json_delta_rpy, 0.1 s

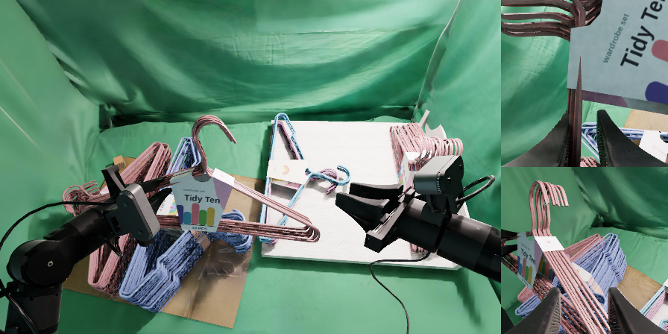R 230 -106 472, 57 77 -29, 65 -64 -42, 32. L 282 210 414, 76 -51 -41, -60 -29 -75, 16. Camera 2 3 910, 54 8 -84, 3 -100 -8

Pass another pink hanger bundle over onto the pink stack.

{"right": {"position": {"x": 6.9, "y": -4.6, "z": -6.5}, "rotation": {"roll": -1.3, "pitch": 0.7, "yaw": -2.3}, "grip": 0.32}, "left": {"position": {"x": 3.5, "y": 11.5, "z": -5.2}, "rotation": {"roll": -1.5, "pitch": 1.7, "yaw": 3.5}, "grip": 0.00}}
